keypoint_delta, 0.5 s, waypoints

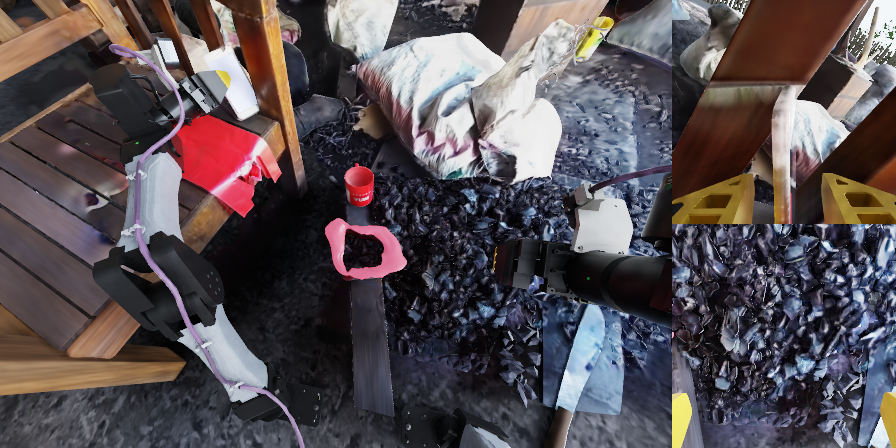R 278 381 125, 8 88 46, 98 0 -18, 93. L -261 309 513, 60 0 80, 70 -50 -52, 31. Camera 700, -6 88 47, 100 7 0

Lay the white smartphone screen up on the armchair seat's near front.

R500500500 L500502500494504503504497496
